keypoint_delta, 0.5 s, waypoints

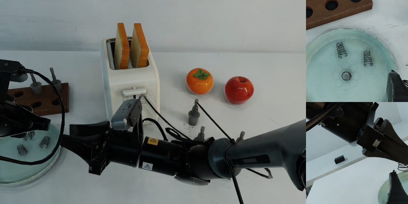R -139 362 297, -98 -7 20, 16 35 92, 29. L -234 367 332, 6 80 59, 99 3 -13, 15. Camera 507, 1 68 73, 100 -2 0

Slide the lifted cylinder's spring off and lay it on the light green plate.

R543486496499508497503509506 L428576528450453554459454536
